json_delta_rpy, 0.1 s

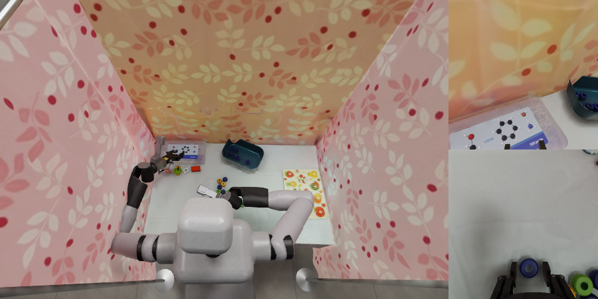R 284 43 24, 22 45 -86, 91 -42 1, 36. L 532 217 149, 68 -47 -56, -43 -88 20, 41. Camera -90 -34 1338, 47 0 -88, -1 -100 0

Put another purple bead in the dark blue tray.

{"right": {"position": {"x": 0.4, "y": 0.3, "z": -0.9}, "grip": 0.52}, "left": {"grip": 0.60}}
